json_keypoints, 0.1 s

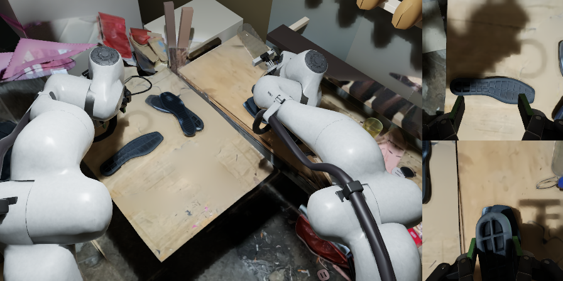R 792 -59 154, 31 31 -90, 70 -71 0, 47. L 626 430 186, 9 19 -98, 82 -58 -4, 72. Camera -4 43 1206, 49 5 -87, 10 -99 0
{"right": {"points": [754.4, -96.2, 261.2, 768.4, -34.9, 153.5, 815.8, -82.8, 153.5]}, "left": {"points": [615.7, 407.0, 303.2, 663.4, 403.9, 183.9, 588.6, 456.9, 187.9]}}

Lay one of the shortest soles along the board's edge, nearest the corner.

{"right": {"points": [737.4, -98.8, 268.7, 761.5, -53.0, 159.5, 780.3, -72.7, 158.8]}, "left": {"points": [628.6, 412.2, 314.9, 673.7, 397.6, 195.5, 606.8, 460.5, 197.9]}}
